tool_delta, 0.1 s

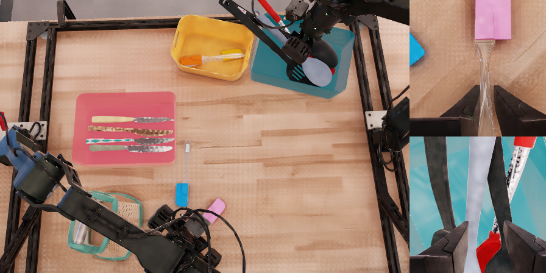R 243 850 505, -20 97 14, 57 0 82, 28. L -32 919 24, 23 93 28, 75 2 -67, 10. Camera 936, 0 96 28, 100 0 0

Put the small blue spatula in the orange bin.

R503483482500500504501 L521489471498499500490
